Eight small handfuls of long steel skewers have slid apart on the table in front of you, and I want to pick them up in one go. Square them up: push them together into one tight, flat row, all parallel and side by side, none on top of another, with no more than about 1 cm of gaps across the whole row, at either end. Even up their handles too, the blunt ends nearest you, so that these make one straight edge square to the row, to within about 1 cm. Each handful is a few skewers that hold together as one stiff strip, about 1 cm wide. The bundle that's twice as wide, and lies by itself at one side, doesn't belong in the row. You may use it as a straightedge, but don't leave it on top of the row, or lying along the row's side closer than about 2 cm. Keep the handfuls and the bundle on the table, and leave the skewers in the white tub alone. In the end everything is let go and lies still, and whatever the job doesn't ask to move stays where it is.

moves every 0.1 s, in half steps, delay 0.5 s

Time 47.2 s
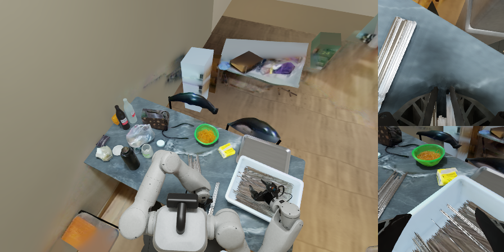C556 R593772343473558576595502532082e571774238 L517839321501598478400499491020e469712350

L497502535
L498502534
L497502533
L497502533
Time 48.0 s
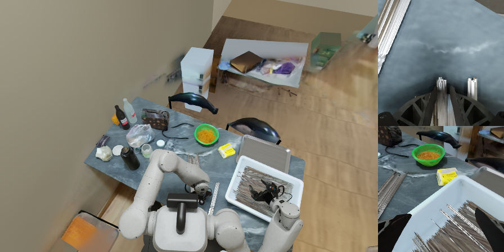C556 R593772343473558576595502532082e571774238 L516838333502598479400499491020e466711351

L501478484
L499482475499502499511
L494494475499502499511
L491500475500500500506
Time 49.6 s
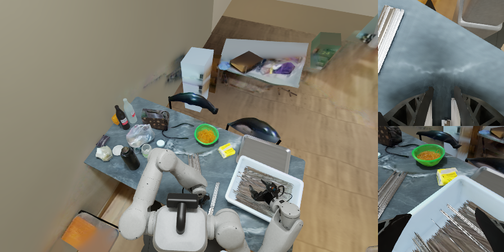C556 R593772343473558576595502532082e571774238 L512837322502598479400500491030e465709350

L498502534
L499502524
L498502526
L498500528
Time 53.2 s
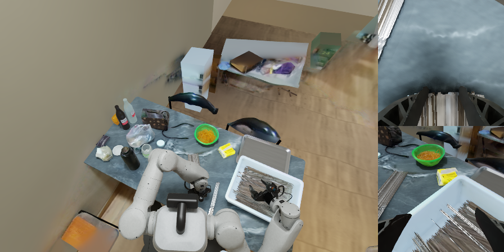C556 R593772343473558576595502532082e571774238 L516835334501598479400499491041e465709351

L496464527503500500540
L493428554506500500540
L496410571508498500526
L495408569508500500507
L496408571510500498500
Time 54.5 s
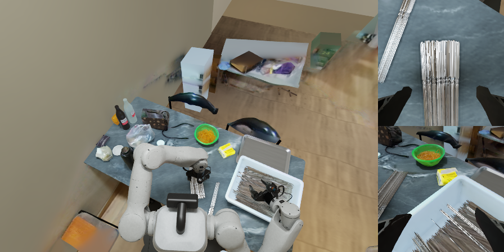C556 R593772343473558576595502532082e571774238 L511796360500599488400499491082e452686344

L505482515
hold
hold
hold
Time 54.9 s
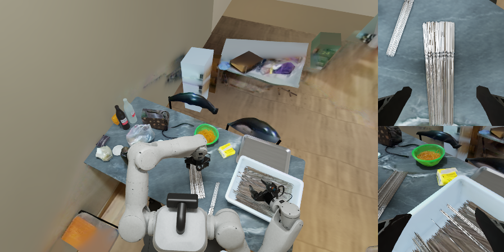C556 R593772343473558576595502532082e571774238 L510779373500600493400499491082e448681341

hold
hold
hold
hold
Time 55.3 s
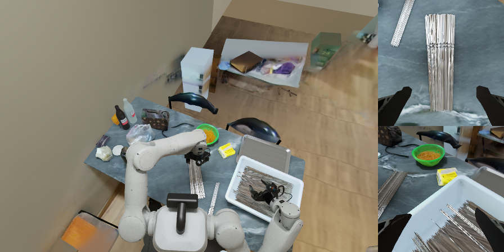C556 R593772343473558576595502532082e571774238 L510778374500600494400500491082e448680341

hold
hold
hold
hold
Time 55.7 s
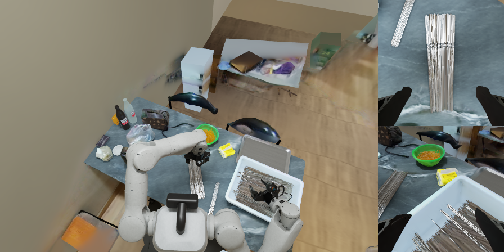C556 R593772343473558576595502532082e571774238 L510778374500600494400500491082e448680341

hold
hold
hold
hold
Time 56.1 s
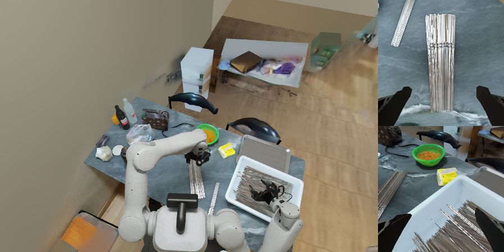C556 R593772343473558576595502532082e571774238 L510778374500600494400500491082e448680341

done
